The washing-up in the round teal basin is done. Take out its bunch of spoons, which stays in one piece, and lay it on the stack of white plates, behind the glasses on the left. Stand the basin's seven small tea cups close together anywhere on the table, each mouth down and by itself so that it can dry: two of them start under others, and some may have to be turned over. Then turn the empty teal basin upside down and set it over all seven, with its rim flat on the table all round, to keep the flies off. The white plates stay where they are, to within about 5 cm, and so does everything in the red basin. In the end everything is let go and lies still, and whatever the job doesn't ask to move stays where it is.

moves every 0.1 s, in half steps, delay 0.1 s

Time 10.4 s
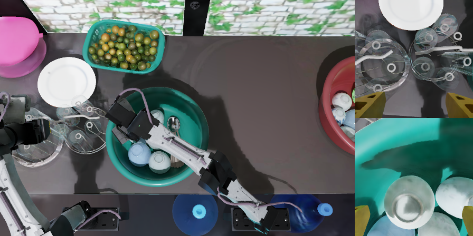C571 R459744326476591534580498561090 L397697310501587550600497504058

R498494502
R500494502
R500496500
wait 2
R500510496498500500500
R497520492
R499542490496500500500
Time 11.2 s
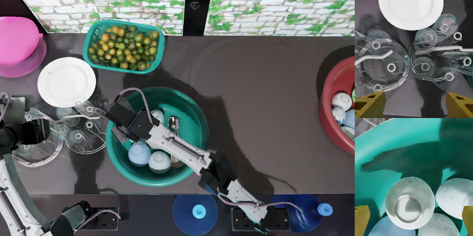C571 R458744327474590535580499560090 L397697310501587550600497504058

R507564484494498496500
R511566481492498495500
R509550483
R505532486
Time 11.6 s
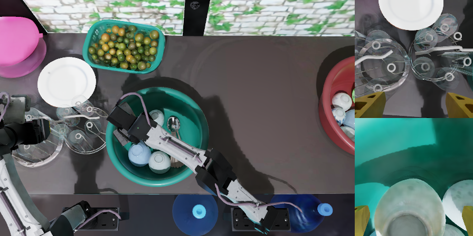C571 R457755327476591534580499560090 L397697310501587550600497504058

R507530484
R507514484
R505502486
R505496486
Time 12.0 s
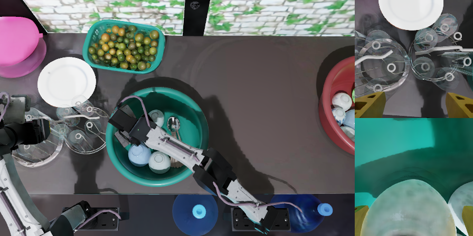C571 R457760327476591534580498560089 L397697310501587550600497504058

R505496486
R505496486
R505494486
R503488488
R500480494
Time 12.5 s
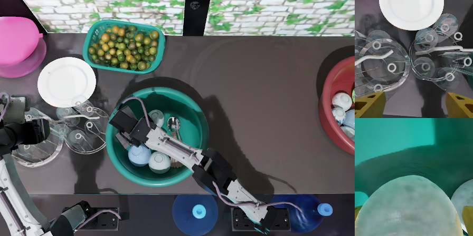C571 R458762326477592532579499561089 L397697310500587550600497504058

R498478498
R498484502
R500494500
hold
